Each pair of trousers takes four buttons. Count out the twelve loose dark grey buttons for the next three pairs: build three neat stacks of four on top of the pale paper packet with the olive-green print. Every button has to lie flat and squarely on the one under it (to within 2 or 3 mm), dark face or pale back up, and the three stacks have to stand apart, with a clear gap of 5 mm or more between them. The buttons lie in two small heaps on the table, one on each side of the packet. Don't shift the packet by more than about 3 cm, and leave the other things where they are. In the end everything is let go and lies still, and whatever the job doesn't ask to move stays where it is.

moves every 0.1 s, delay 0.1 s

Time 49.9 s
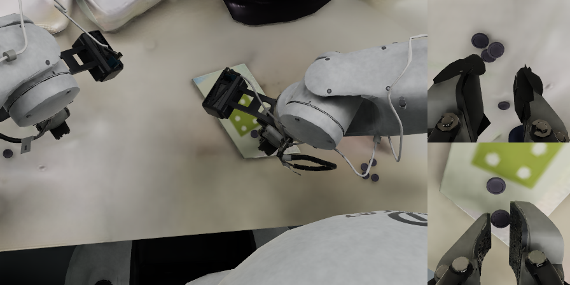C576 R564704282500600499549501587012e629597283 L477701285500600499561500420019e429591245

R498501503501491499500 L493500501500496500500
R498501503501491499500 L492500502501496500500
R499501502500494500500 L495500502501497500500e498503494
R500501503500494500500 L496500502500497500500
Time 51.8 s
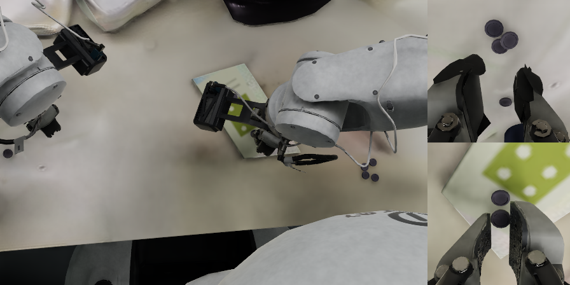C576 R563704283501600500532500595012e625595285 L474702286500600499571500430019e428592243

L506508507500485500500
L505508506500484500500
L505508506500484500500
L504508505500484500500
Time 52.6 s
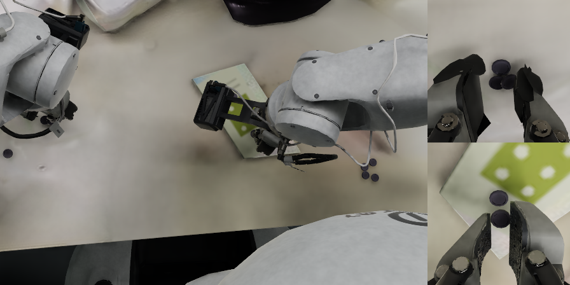C576 R563705284501600501532499595012e625595285 L476708290500600499594500467019e432598245

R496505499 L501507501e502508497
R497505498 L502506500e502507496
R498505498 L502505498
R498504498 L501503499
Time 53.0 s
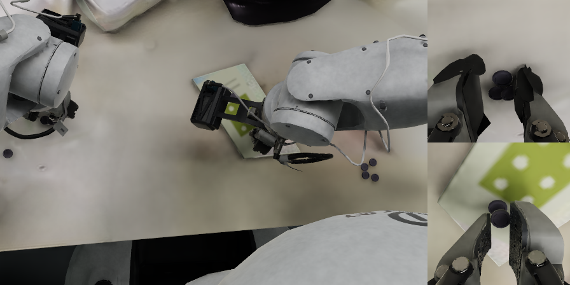C576 R562707284501600501532499595012e624596285 L476710290500600499595500468019e433600244

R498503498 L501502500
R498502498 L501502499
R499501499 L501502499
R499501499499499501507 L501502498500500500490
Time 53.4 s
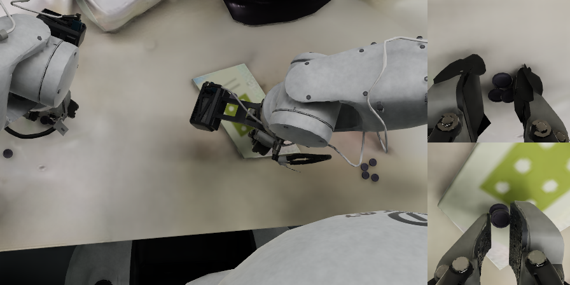C576 R562707284501600500532499595012e624597285 L476710290500600499595500468019e433600244

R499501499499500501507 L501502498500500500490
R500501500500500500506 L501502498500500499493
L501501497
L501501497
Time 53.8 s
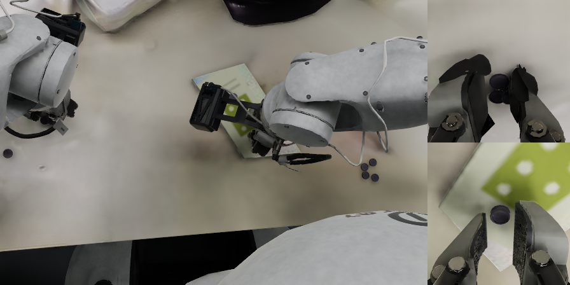C576 R562707284500600500532500595019e624597284 L476710291500600500595500469013e433601244

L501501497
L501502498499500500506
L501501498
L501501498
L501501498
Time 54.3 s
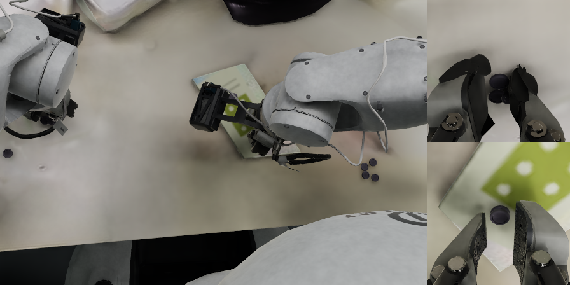C576 R562707284500600500531500595019e624597285 L476710291500600500595500469013e433600244

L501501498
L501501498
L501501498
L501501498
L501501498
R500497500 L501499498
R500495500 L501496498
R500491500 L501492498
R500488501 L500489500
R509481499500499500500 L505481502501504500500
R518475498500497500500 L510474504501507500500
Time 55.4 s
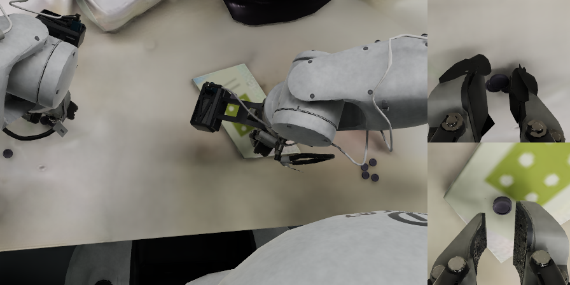C576 R563703283500600500530500595019e627594285 L477706289500600499594500467013e432599244

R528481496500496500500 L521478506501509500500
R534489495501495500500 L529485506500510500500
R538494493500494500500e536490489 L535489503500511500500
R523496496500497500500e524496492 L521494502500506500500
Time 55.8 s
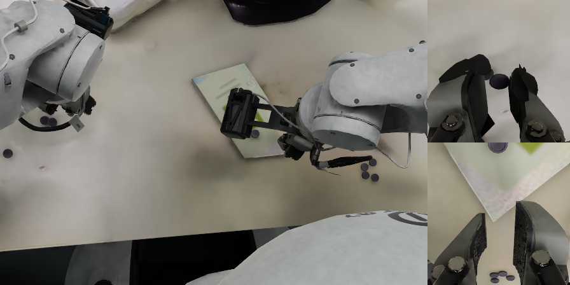C576 R575698281500600500522500597019e636588283 L487699291500600499589500455013e434599247

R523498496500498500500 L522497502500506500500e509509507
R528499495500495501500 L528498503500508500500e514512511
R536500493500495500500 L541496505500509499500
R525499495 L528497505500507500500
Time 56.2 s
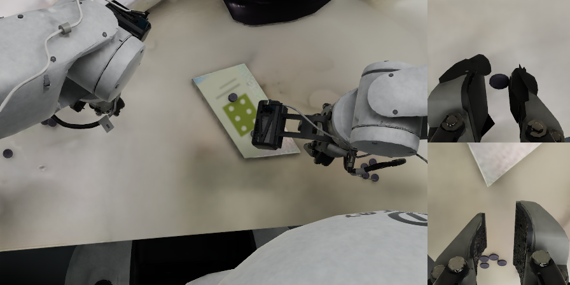C576 R586698279500600500517500599019e646585280 L498698292500600499584499446013e439602252

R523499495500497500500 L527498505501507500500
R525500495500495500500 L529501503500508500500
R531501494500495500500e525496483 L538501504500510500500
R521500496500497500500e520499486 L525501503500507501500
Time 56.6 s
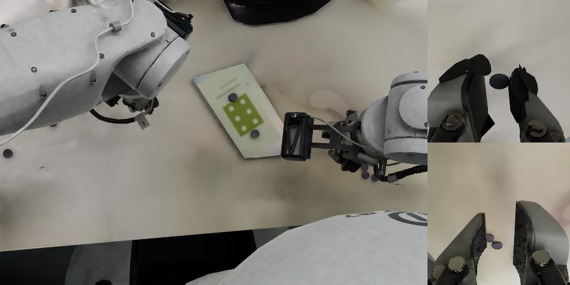C576 R596698277500600501510499600019e653583275 L510698294500600500578500438013e446605258

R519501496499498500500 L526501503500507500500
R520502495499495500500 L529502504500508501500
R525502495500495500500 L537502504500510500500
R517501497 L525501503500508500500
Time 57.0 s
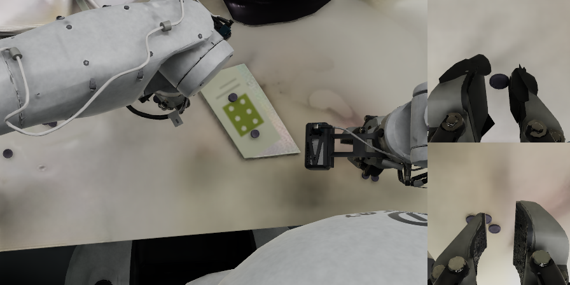C576 R604699276500600500503500600019e659582271 L523699295501600499571499430013e456607264

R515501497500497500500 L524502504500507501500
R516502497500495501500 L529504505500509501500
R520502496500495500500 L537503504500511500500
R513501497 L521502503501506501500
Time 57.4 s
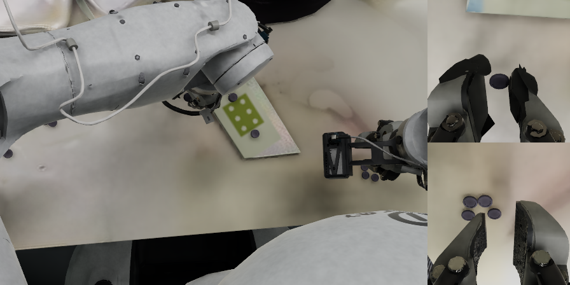C576 R611700274500600500497500600019e664580267 L535700297501600499562499422013e466609268

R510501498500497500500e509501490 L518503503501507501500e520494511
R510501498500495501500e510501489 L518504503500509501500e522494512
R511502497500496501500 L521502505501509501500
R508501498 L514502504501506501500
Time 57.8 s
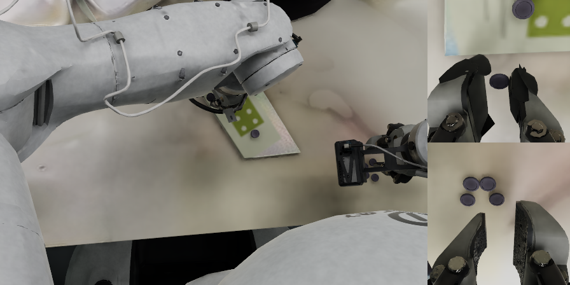C576 R615701273500600500491500600019e667580263 L543701298500600499554499416013e474608272

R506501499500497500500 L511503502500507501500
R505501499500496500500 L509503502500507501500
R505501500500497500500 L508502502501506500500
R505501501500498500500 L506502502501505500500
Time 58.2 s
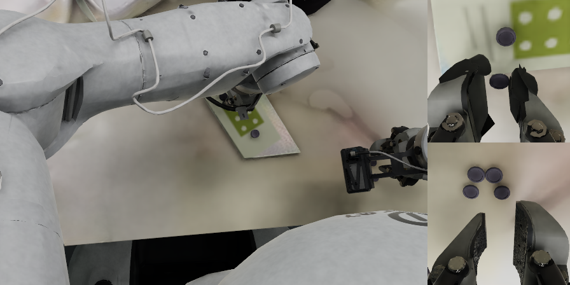C576 R617702273500600499486501599019e668579262 L548702298500600499546499411013e479608273

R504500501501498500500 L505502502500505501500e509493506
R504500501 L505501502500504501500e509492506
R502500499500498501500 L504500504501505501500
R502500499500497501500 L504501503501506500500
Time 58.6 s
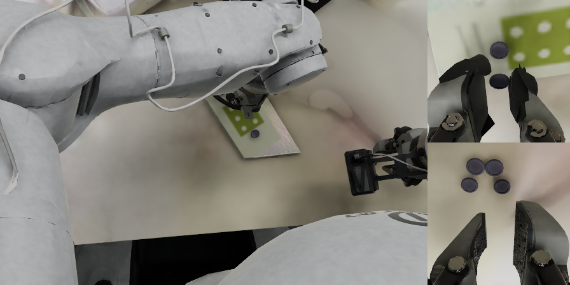C576 R619702273500600500482500598019e668579262 L550702298500600499541499409013e482607274

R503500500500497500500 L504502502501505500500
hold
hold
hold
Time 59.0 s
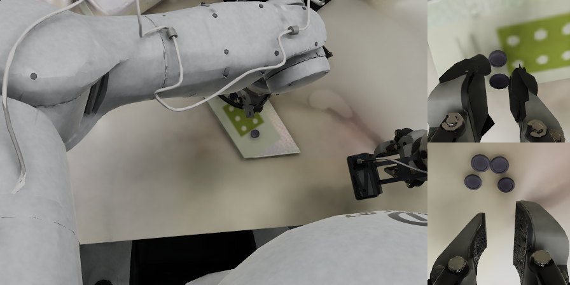C576 R619702272500600500480500598019e669579261 L551703298500600499538499407013e484607275

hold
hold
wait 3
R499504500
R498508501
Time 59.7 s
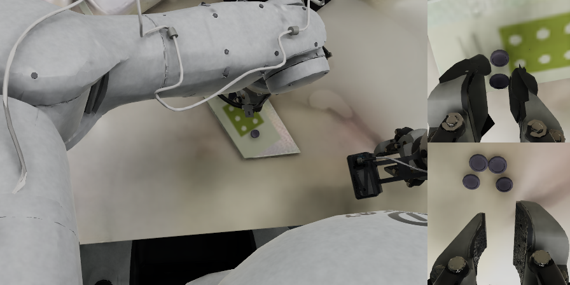C576 R619703273500600500480500598019e668579262 L551703299500600500537500407013e484607275

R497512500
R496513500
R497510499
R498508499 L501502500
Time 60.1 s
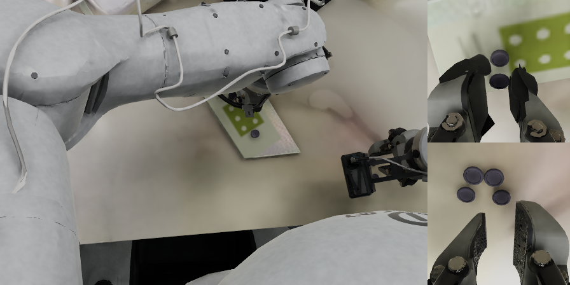C576 R619707273500600500480500598019e666581264 L551703299500600500537500407013e484607275

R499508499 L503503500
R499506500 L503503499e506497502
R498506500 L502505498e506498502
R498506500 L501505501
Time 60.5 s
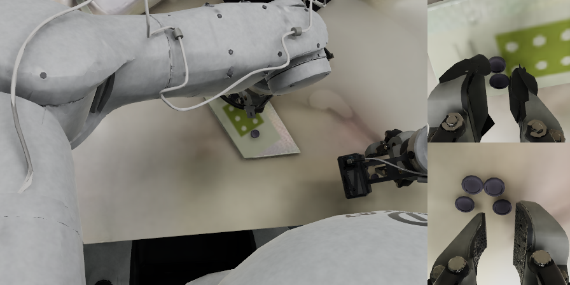C576 R619709273500600500480500598019e665583265 L552704299500600500537500407013e485606275

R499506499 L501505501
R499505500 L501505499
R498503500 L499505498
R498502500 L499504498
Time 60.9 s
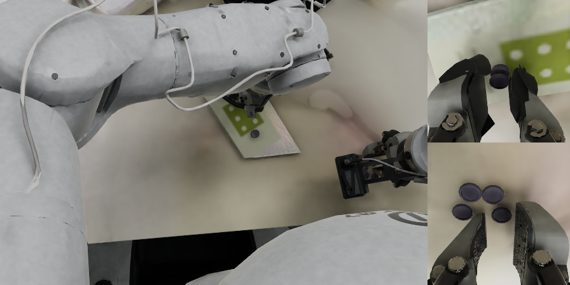C576 R619711273500600500480500598019e664584266 L552705299500600500537500407013e486606275

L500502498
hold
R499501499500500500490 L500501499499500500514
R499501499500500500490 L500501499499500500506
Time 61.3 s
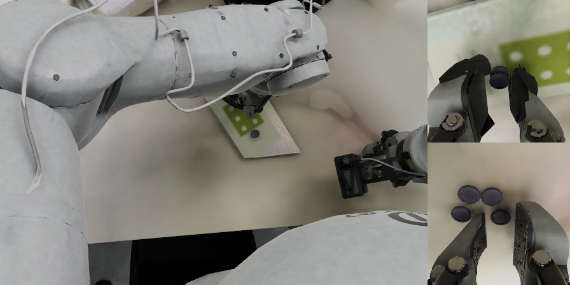C576 R618711273500600500480500598016e664584266 L552706299500600500537500407016e486607275

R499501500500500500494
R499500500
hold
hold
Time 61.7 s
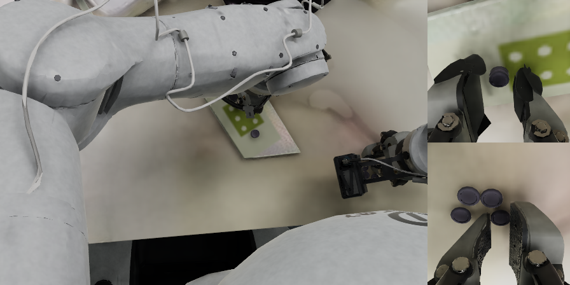C576 R618711273500600500480500598012e664584266 L552706299500600499537500407019e486607275

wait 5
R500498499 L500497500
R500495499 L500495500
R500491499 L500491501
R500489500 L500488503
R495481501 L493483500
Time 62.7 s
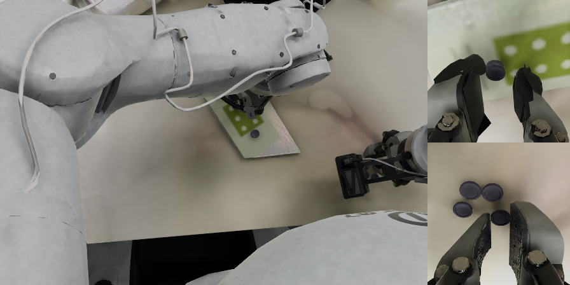C576 R618709273500600500480500598012e665582265 L552704298499600499537499407019e484605275

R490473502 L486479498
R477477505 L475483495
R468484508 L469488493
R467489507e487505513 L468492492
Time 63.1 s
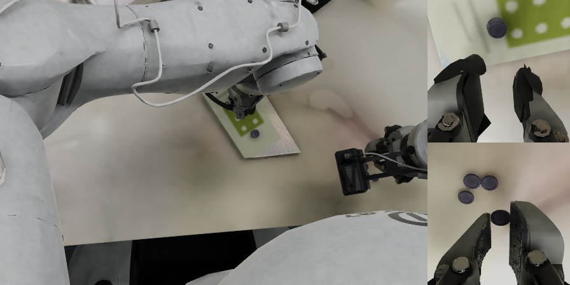C576 R611701275501600500481500598012e664580266 L543698296500600499537499407019e475602275

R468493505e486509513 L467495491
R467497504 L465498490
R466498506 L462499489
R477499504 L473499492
